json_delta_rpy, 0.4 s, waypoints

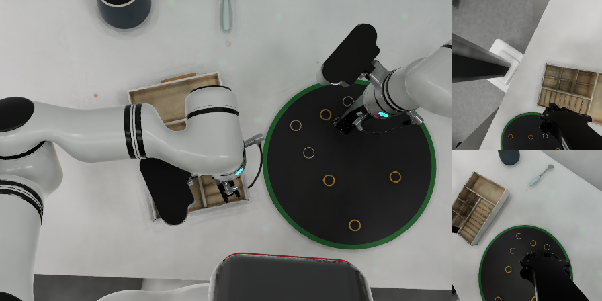R 362 -121 37, 7 17 -98, 79 -61 -5, 25. L 230 69 76, -2 -10 -99, 86 51 -7, 1. Camera 76 50 1067, 20 2 -98, 10 -99 0

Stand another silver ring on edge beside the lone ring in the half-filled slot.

{"right": {"position": {"x": 18.9, "y": -8.1, "z": -4.0}, "rotation": {"roll": -7.2, "pitch": 2.9, "yaw": -4.9}, "grip": 0.38}, "left": {"position": {"x": 15.9, "y": 1.6, "z": -8.0}, "rotation": {"roll": 6.8, "pitch": -6.0, "yaw": -8.9}, "grip": 0.00}}
